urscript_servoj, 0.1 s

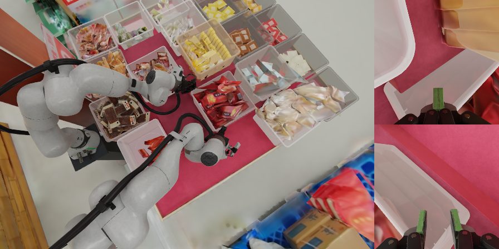R joints 13 38 -2 -98 47 168 29, 782 -136 112, 53 25 -81, -68 -45 -58, 33. L joints 8 38 -19 -106 -26 185 -55, 785 179 126, 65 -20 -73, 73 -8 67, 0. Camera 531 -180 1072, 9 19 -98, 86 -50 -2
servoj([0.2313, 0.6692, -0.0322, -1.7115, 0.8191, 2.9374, 0.5018]) # right
rq_move(162) # right
servoj([0.1460, 0.6656, -0.3353, -1.8544, -0.4558, 3.2318, -0.9535]) # left
rq_move(255) # left

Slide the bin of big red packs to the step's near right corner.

servoj([0.2272, 0.6186, 0.0261, -1.7789, 0.8521, 2.9314, 0.4610]) # right
rq_move(164) # right
servoj([0.1251, 0.5994, -0.3507, -1.9141, -0.4710, 3.1558, -0.9766]) # left
